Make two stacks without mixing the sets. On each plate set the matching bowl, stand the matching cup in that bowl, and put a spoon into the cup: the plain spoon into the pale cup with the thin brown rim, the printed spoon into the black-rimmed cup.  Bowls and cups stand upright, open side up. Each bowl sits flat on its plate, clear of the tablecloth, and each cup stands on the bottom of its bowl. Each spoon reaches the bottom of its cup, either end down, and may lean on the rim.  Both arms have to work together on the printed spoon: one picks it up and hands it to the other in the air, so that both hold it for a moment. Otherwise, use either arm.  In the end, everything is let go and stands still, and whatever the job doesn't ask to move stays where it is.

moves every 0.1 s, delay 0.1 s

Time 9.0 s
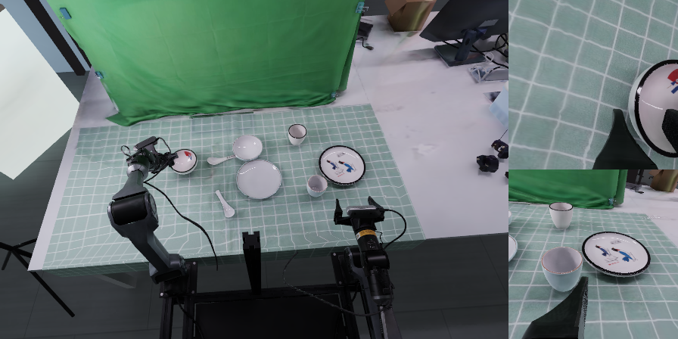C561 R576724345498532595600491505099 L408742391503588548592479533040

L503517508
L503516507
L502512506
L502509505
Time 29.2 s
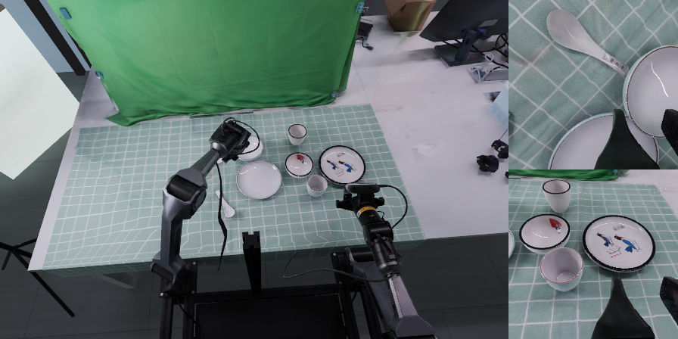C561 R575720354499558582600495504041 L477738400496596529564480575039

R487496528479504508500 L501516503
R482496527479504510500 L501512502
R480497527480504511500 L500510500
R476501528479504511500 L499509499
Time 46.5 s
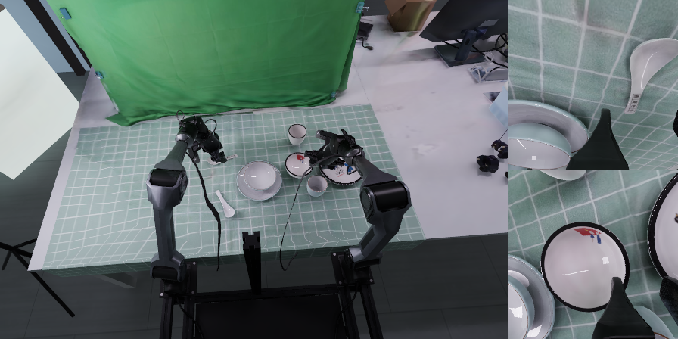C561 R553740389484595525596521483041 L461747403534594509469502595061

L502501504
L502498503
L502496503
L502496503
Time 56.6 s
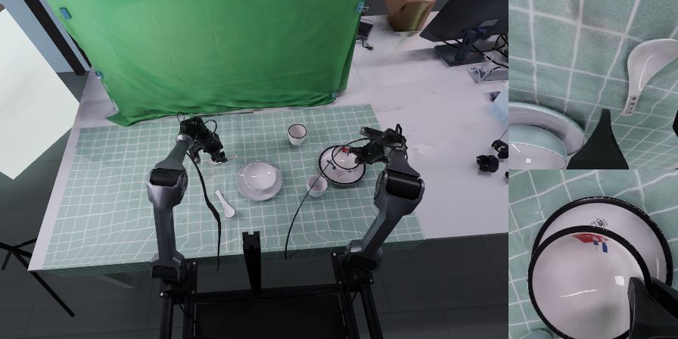C561 R594744395485596525596520481008 L461748404534593511468501595061

R499511501
R499508501
R499506501
R499503500
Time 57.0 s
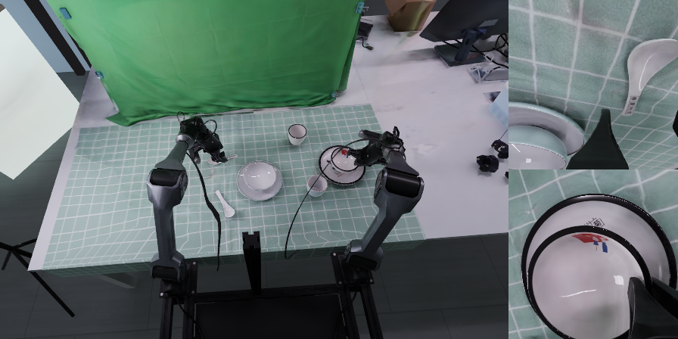C561 R595748395486596526596519481008 L461748404534593511468501595061

R499502500
R498501500500499500523
R498501500500499500523
R498501500500499500516
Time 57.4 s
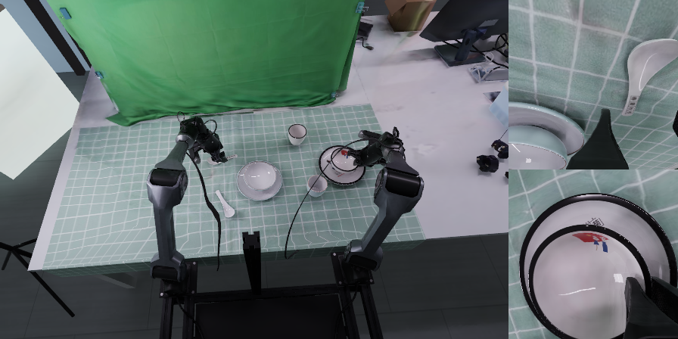C561 R595748395486596526596519481021 L461748404535593511468501595061

R498501500
R498501500
R498501499
R498501500
R499492498
R500483496
R494471499500496498500
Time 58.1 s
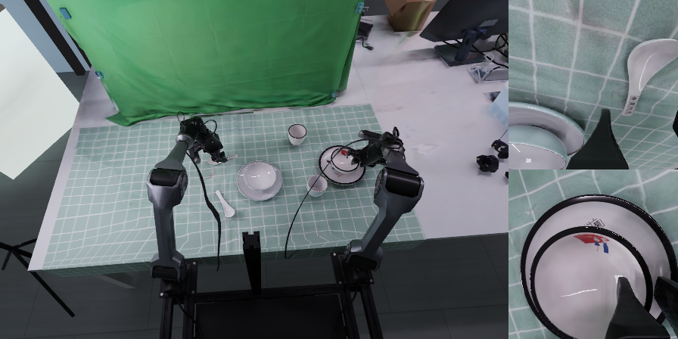C561 R595748395486596526596519481030 L461748404535593511468501595061

R489462504500494496500
R480467512499493495500
R472477518499493495500
R468484521499493495500
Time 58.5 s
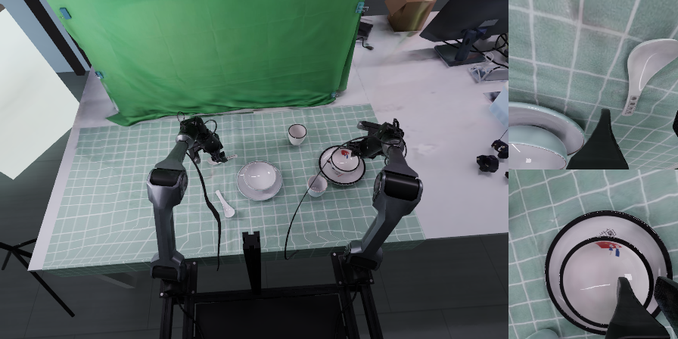C561 R592738398487595528597517486030 L461748404535593511468501595061

R478493515498495496500
R478496514498496496540
R475496516498496495540
R470494520499496494540
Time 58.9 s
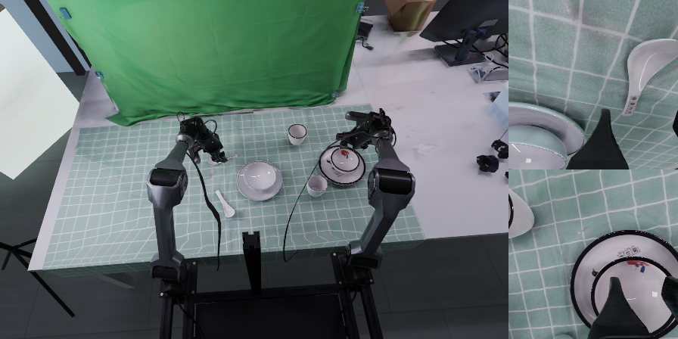C561 R582733406489595528599514493054 L461748404535593511468501595061

R476496514499496495535
R475496511499497496522
R472496512500497495507
R467494515501496495500
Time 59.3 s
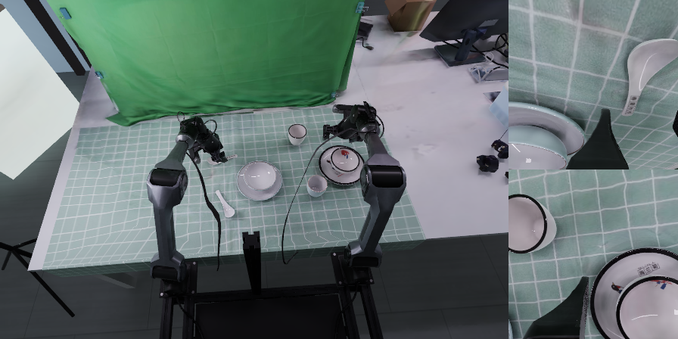C561 R572730413491595529599510498098 L461748404535593511468501595061

R475496511500497495500
R474496509500497496500
R471496509500498495500
R465494510501497495500
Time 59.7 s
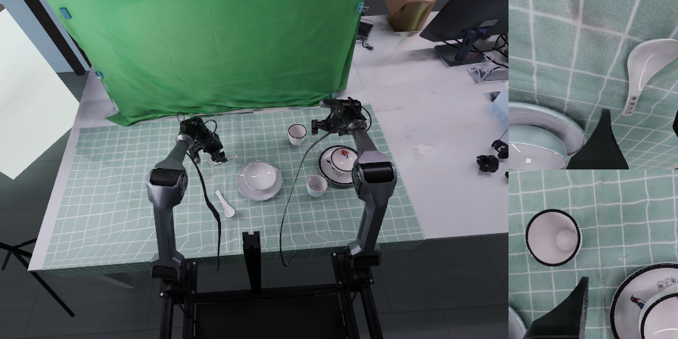C561 R562728418492595531600507502098 L461748404535593511468501595061

R474496506501498496500
R473497506501498496500
R470498508501499496500
R467498509502499495500
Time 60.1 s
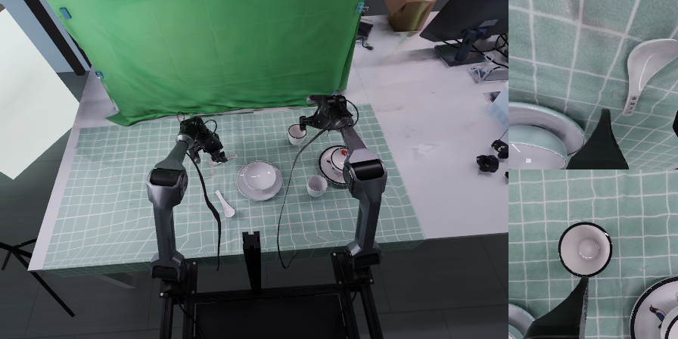C561 R552726421493594533600505505098 L461748404535593511468501595061

R473499505501499496500
R478504504501499496500
R483508505501499496500
R486510506501500496500
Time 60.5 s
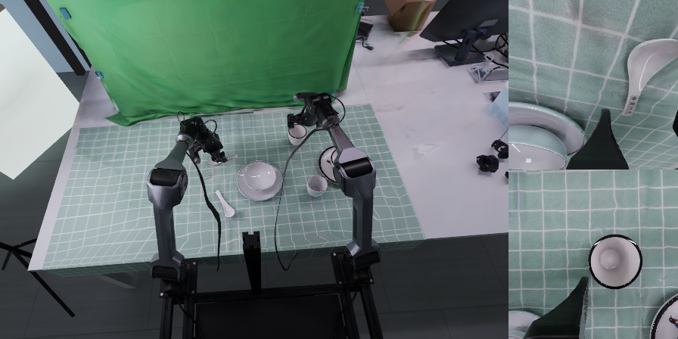C561 R541726425494593536600503508098 L461748404535593511468501595061

R489509505501500497500
R494509504
R498509504
R499509504
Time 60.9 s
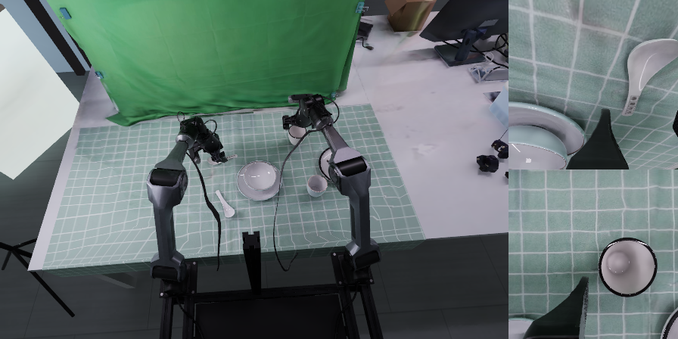C561 R537729426495593536600502508098 L461748404535593511468501595061

R500511503
R501510502
R502510502
R502511502
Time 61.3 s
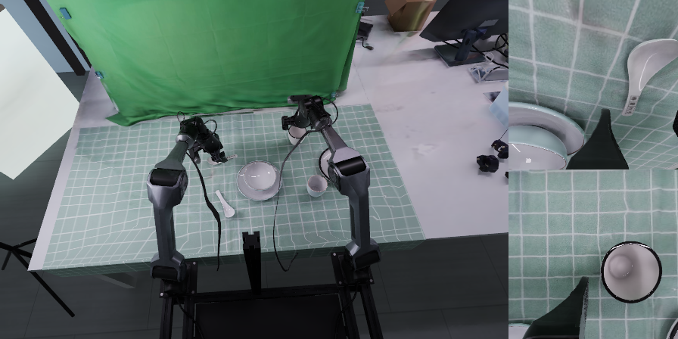C561 R537731427495593536600502508098 L461748404535593511468501595061

R502511502
R501509501
R501507501
R502505500
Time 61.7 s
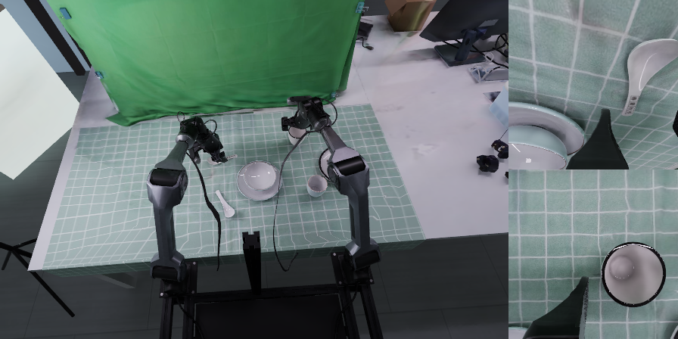C561 R537733427495593536600502508098 L461748404535593511468501595061

R502504500
R502504500
R502504500
R502504500
R502504500
R502503500
R502503500
R501503500
R501503500
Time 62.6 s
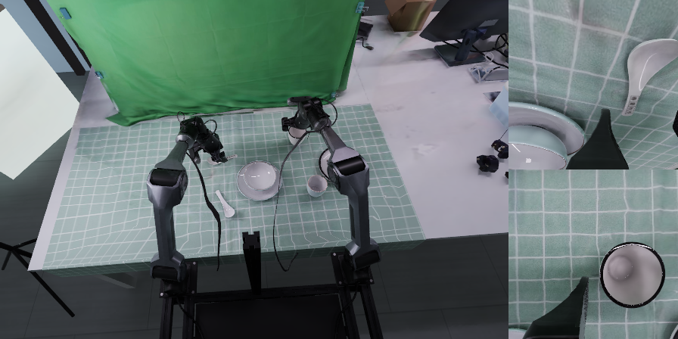C561 R537733428496593536600501508098 L461748404535593511468501595061

R501503500
R501503500
R501503500
R501502500
hold
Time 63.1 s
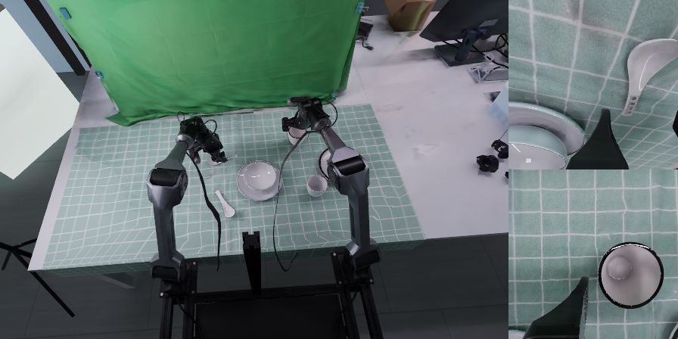C561 R538734428497593537600500508098 L461748404535593511468501595061

hold
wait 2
R499506501
R498512502
R498520503
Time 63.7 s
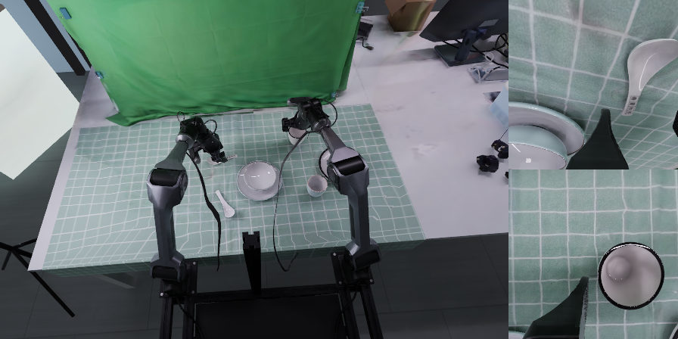C561 R537735428497593537600500508098 L461748404535593511468501595061

R498524504
R499522505
R499519505
R499514504
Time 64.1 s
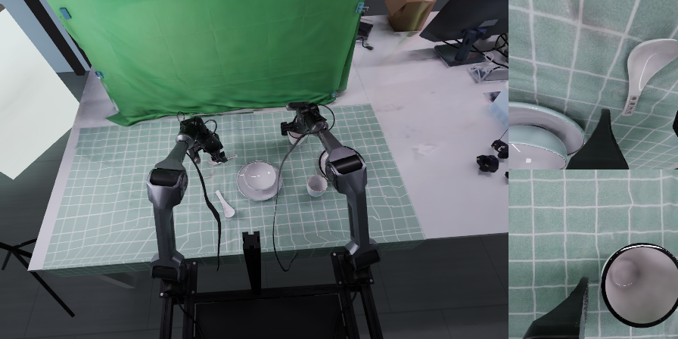C561 R537742429497593536600500508098 L461748404535593511468501595061

R499510503
R500507503
R500505502
R500502501
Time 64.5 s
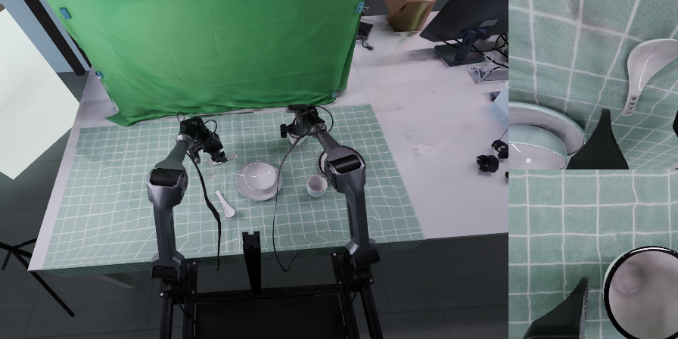C561 R537746430497593536600500508098 L461748404535593511468501595061

R501501501
R501500501501500500460
R501500501501500500460
R500500500501500500467
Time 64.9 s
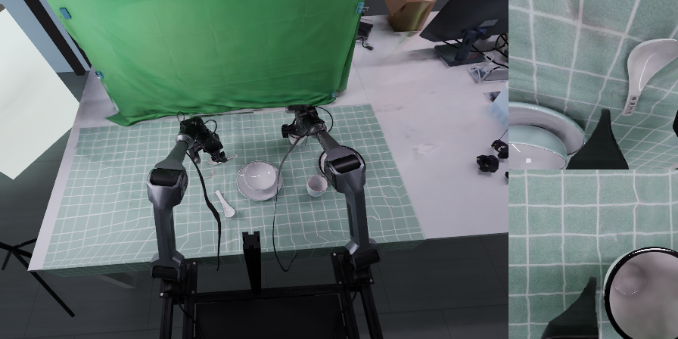C561 R537747430497593536600500508084 L461748404535593511468501595061

R500499500500500500477
R501499500500500500477
R501499500500500500477
R501490500
R501481500
R510470495
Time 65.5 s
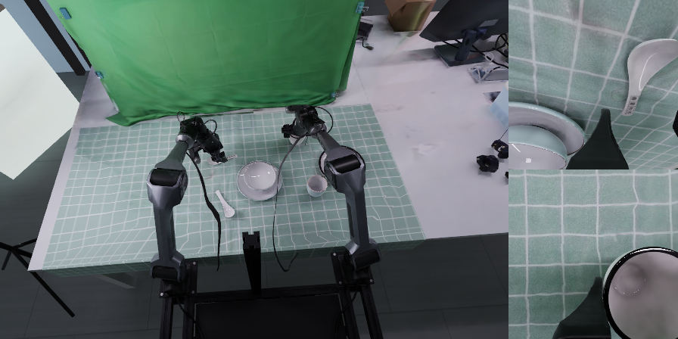C561 R537747430498593536600499508074 L461748404535593511468501595061

R518460492
R528460488
R536464485
R540471483
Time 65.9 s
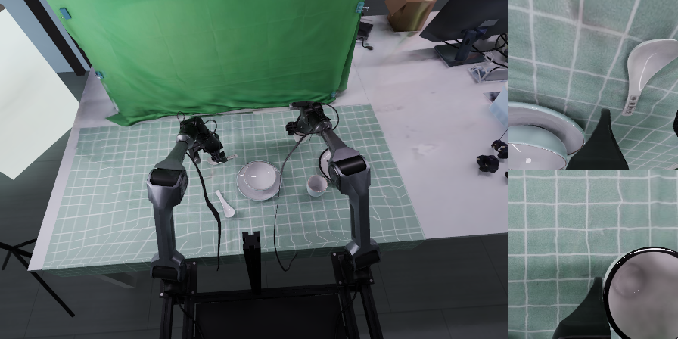C561 R542738426499593536600498508074 L461748404535593511468501595061

R539475482
R537475483502499502490
R536475483503499502490
R535475482503499502490
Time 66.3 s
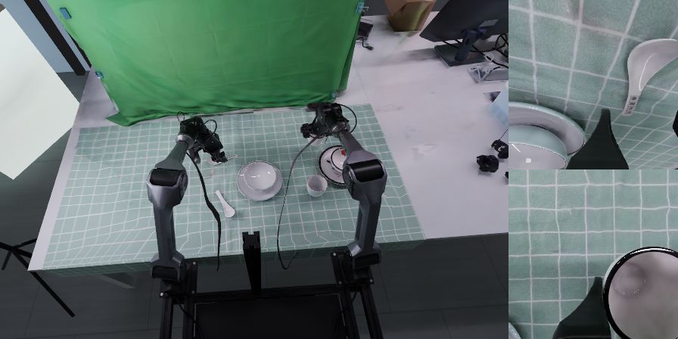C561 R555733419499594534600498508074 L461748404535593511468501595061

R534476480504500502490
R534477479504500502490
R533479478503500502490
R533480478503499502490
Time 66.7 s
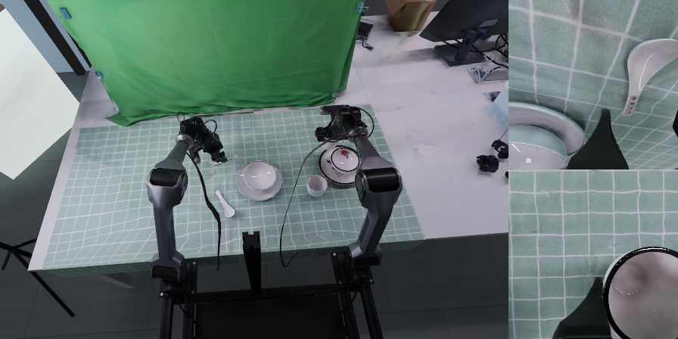C561 R567728410499594534600498508074 L461748404535593511468501595061

R531481478503499501490
R521484485503499501490
R517489487503500501490
R516492488503500502490
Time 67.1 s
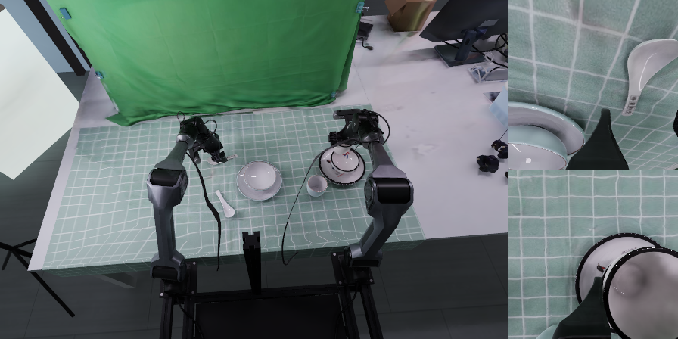C561 R576725403499594534600498508074 L461748404535593511468501595061

R515494488503500502490
R512493492503500502490
R508495496504500501490
R505498499504500501490
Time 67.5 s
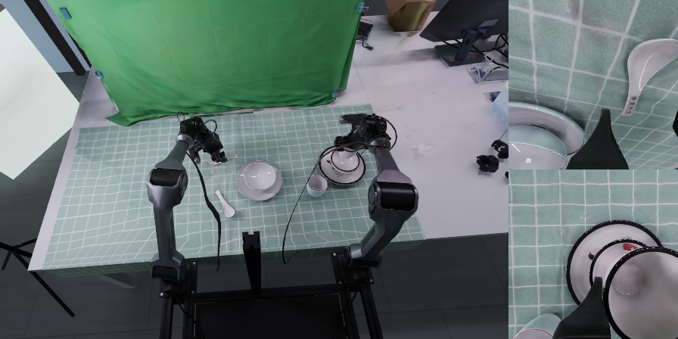C561 R581726398499594533600499508074 L461748404535593511468501595061

R503499500504500501490
R503499500503500502490
R502498501503500502490
R501499502503500502490
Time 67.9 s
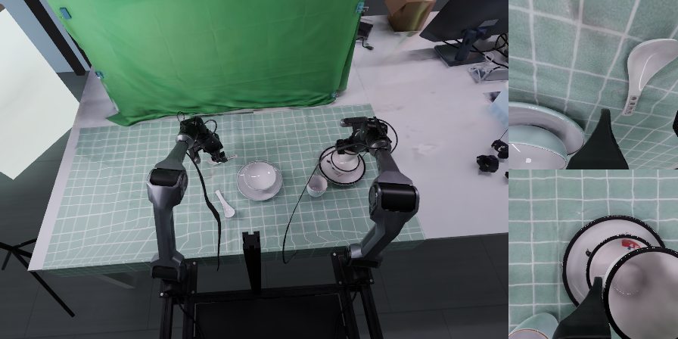C561 R582728397499594534600499508074 L461748404535593511468501595061

R500498503504500501490
R500496503504500501490
R500494503503500501490
R500493503503500501490
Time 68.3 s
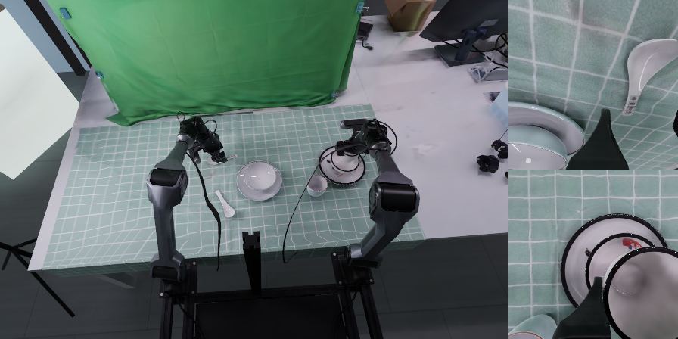C561 R582730397498594534600499509074 L461748404535593511468501595061

R500492503503500501490
R500492503503500501490
R500492503503500501490
R500492503503500501490
R500492503503500501490
R500493503503501501490
R500494503
R500496502
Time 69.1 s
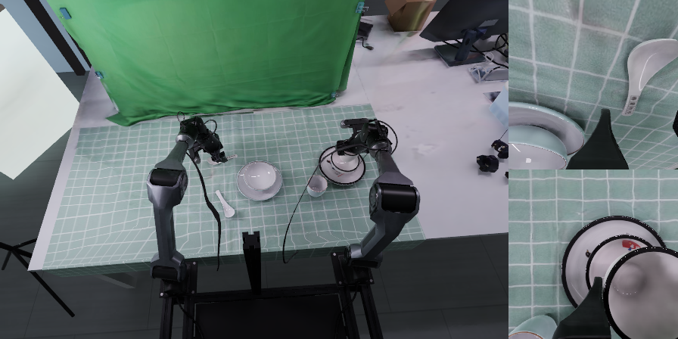C561 R582729397498593535600499509074 L461748404535593511468501595061

R500497501
R500497501
R500498501
R500498501
R500498501
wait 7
R500505501
R500511501499500499490
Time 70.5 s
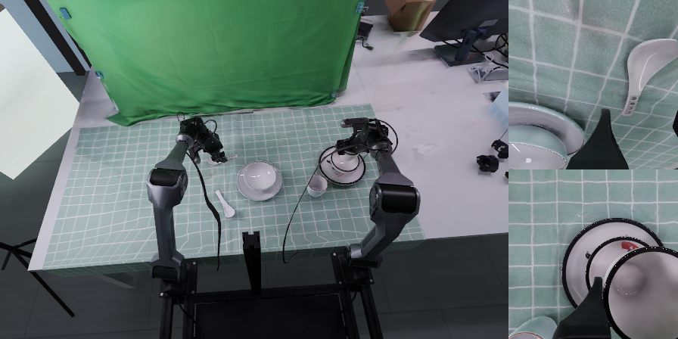C561 R582728398498593537600499509074 L461748404535593511468501595061

R500520500
R501528499498500498490
R500526498497499498490
R500525498497499498490
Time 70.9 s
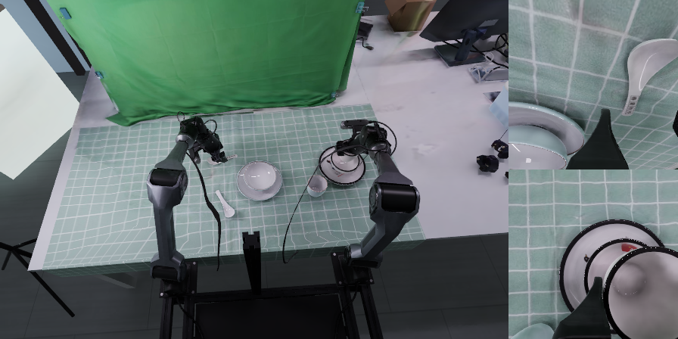C561 R582732398498593538600499507074 L461748404535593511468501595061

R500522499498499498490
R500521499498499498490
R499520498498498498490
R499519497497498498490
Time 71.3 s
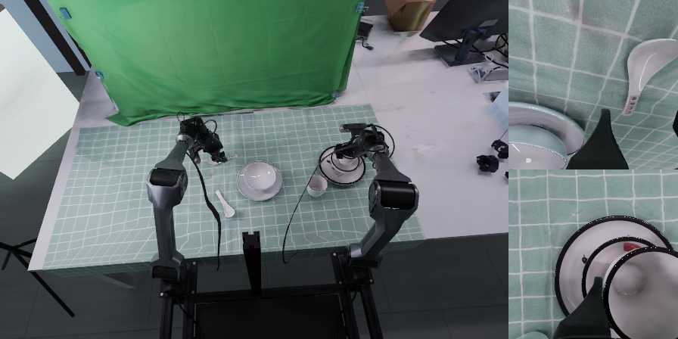C561 R583737399499593538600498506074 L461748404535593511468501595061

R499518497497498498490
R499515497497498499490
R499514497498498499490
R499515497498498499490
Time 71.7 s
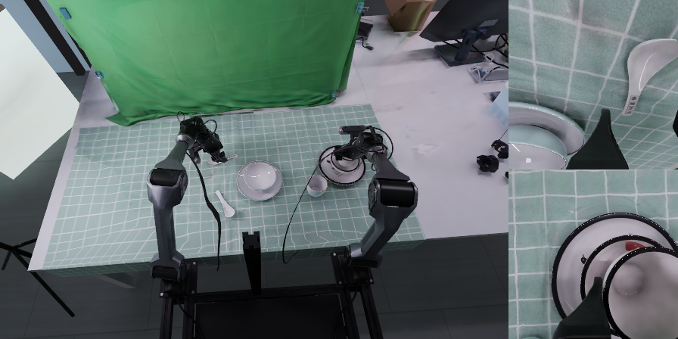C561 R583739399499593537600498506074 L461748404535593511468501595061

R498514497498498498490
R498513497497497498490
R498511497497498499490
R498510497497498499490
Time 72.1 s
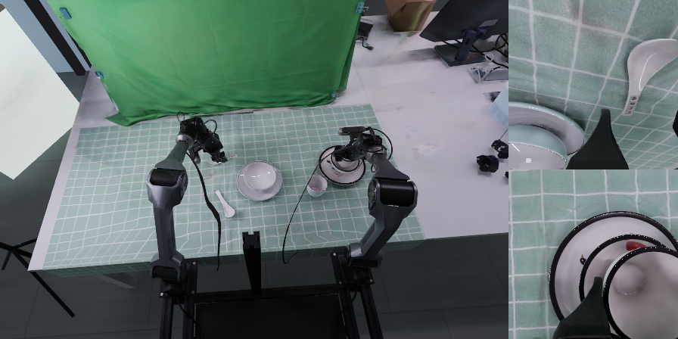C561 R583741399500593538600498506074 L461748404535593511468501595061

R498509497498498499521
R498509497498498499521
R498508497498498499515
R498509495497497499500
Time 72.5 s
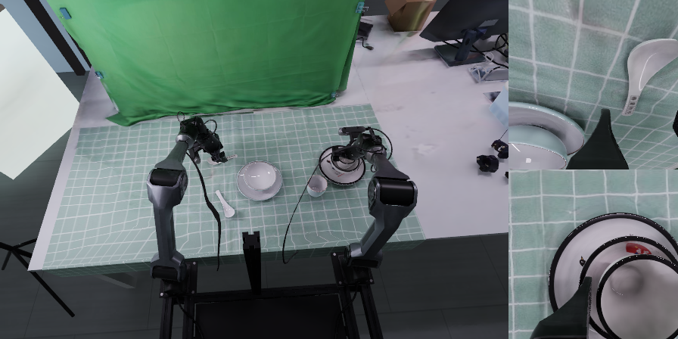C561 R583741399500592538600498506093 L461748404535593511468501595061

R497510494497497499500
R497510494497497499500
R497510494496498499500
R497509494496498499500
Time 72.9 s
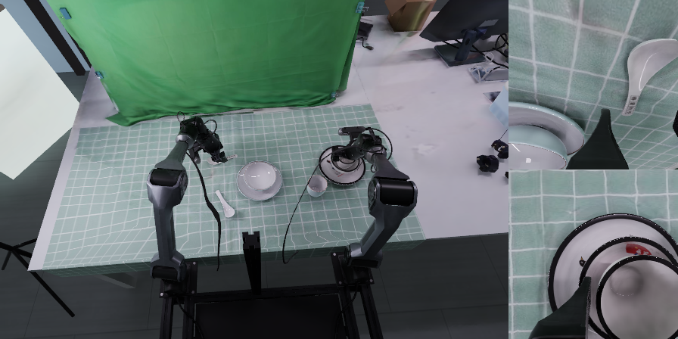C561 R583741399500592539600498506094 L461748404535593511468501595061

R497509494496498499500
R498509494496498499500
R498509494496498499500
R498509495496498499500
R497509494496498499500
R497509494496498499500
R497509494496498499500
R498509495496498499500
R498509495496498499500
R498508495497498499500
R499508495497499499500
R499509495497499499500
R499508495497499499500
R499508495497498499500
R499508495497498499500
R499508495497498499500
R499509495497499499500
R499508495497499499500
R500508495497499499500
R500507496497499499500
R500507496497499499500
R500507496497499499500
R500507496497499499500
R500507496497499500500
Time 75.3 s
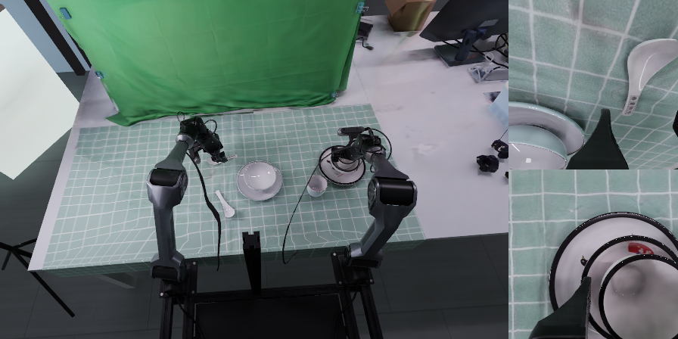C561 R583742399500592538600497507094 L461748404535593511468501595061

R500505496
R500503497
R499503497
R499502497
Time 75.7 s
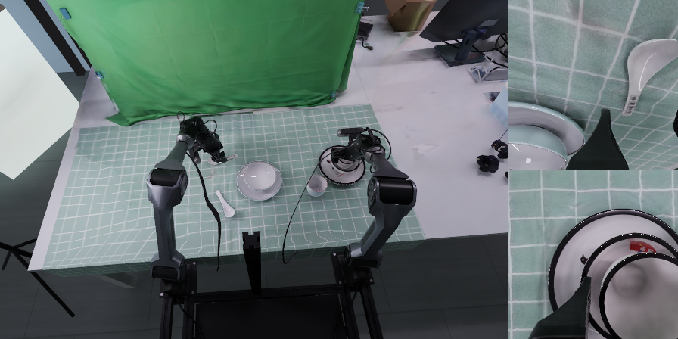C561 R583743399500593537600497507094 L461748404535593511468501595061

R499502498
R499491498500500500500
R499480498501500500500
R497468496501503502500
R495457497501505504500
R484454497498510508500
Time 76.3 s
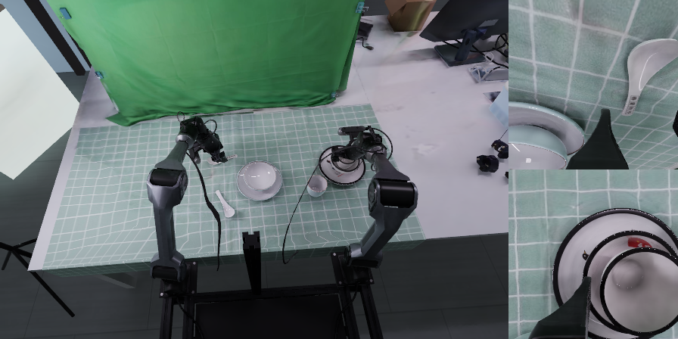C561 R582738397499593536600499506094 L461748404535593511468501595061

R473455497496514512500
R460459498495516514460
R454463498495517515460
R453468499495517515466
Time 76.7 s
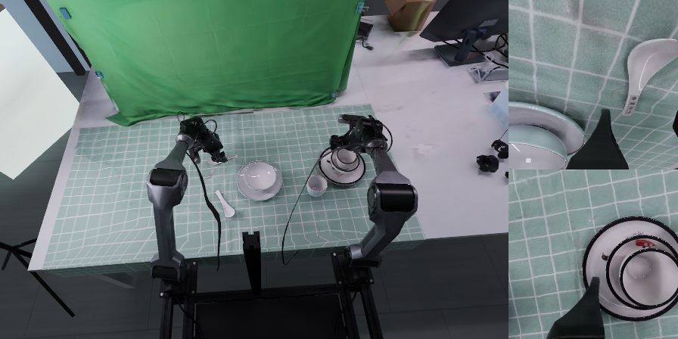C561 R574725398495594533599509491069 L461748404535593511468501595061

R455473499495516514485
R463481499495513511495
R464485499495513511500
R461485500495513512500
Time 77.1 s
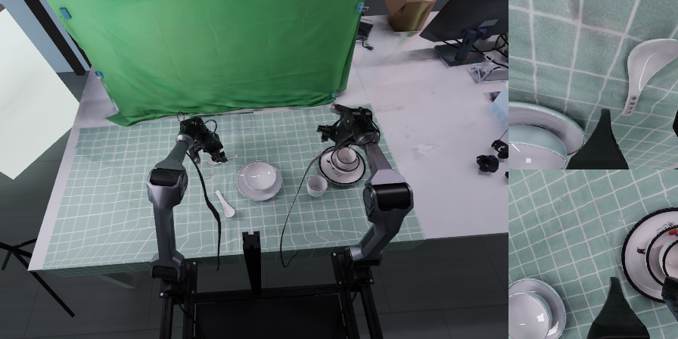C561 R560716399488594531594521474045 L461748404535593511468501595061

R467486500496512511500
R465486500495512511500
R462486500494513512500
R469489500495511510500
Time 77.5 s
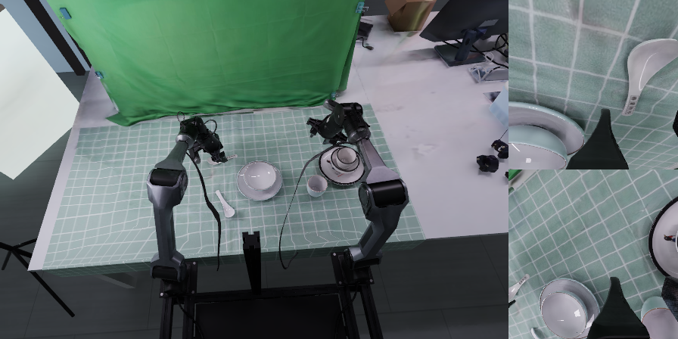C561 R549712400482594530587529461045 L461748404535593511468501595061

R466489499495512511500
R461489499495513512500
R468491500496511510500
R465491499495511511500
